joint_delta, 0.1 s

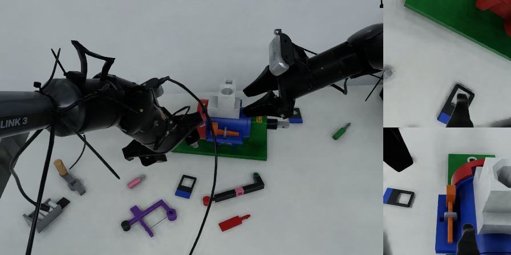R joints 7 127 -93 63 62 -109, 460 -73 129, 13 81 -57, 99 -15 1, 51. L joints -31 105 -67 0 27 -48, 371 70 98, 42 -22 -88, 22 -92 33, 57. Camera -12 20 547, 69 4 -72, 0 -100 -5

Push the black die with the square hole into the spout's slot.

R500500500500500500501 L476545452526580670490
